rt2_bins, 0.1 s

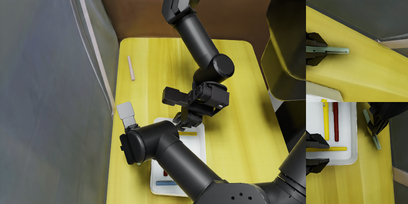R 288 51 56, 40 -5 -91, -12 -99 1, 23. L 448 109 22, 13 -38 -92, -94 -33 0, 12. Camera 384 476 854, -1 -55 -84, -100 3 0

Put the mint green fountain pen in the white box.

0 138 111 135 129 125 115 199 125 129 143 127 128 126 255
